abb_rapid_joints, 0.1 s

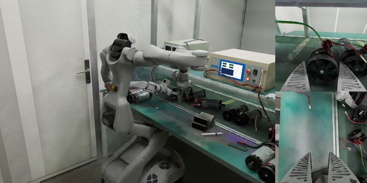R joints 73 -87 -146 -160 33 -71 43, 200 -215 156, 22 13 -97, 97 -7 22, 57. L joints 62 32 46 -114 -47 18 55, 477 87 51, 92 0 -38, 1 -100 2, 106. Base. Camera -1105 -1253 815, 61 72 -34, 76 -64 0
T_ROB_R: MoveAbsJ [73.2,-87.3,-146.2,-160.1,32.8,-70.6,43.1], vmax, fine, tool0;
T_ROB_R: g_MoveTo 56.7;
T_ROB_L: MoveAbsJ [61.6,31.6,45.8,-113.8,-46.7,18.2,54.9], vmax, fine, tool0;
T_ROB_L: g_MoveTo 106.3;
Set_base [0.0,0.0,0.0];

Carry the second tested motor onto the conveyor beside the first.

T_ROB_R: g_MoveTo 57.8;
T_ROB_L: MoveAbsJ [61.6,31.6,45.8,-113.7,-46.7,18.2,54.9], vmax, fine, tool0;
T_ROB_L: g_MoveTo 88.8;
Set_base [8.2,0.0,0.0];
